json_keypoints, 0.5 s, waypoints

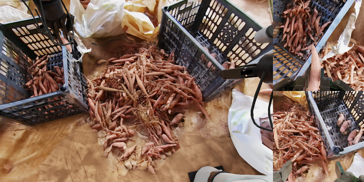R 349 -360 389, 48 2 -87, 0 -100 -2, 88. L 637 207 357, -6 14 -99, 60 -78 -15, 22. Camera 153 -17 801, 42 -5 -91, -18 -98 -3
{"right": {"points": [291.0, -362.2, 494.4, 349.1, -305.7, 390.8, 349.2, -413.4, 388.2]}, "left": {"points": [644.2, 189.7, 475.2, 649.3, 190.2, 353.4, 623.8, 223.3, 359.8]}}

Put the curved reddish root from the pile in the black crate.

{"left": {"points": [677.8, 337.1, 467.6, 680.1, 332.3, 347.3, 673.1, 351.1, 348.1]}}
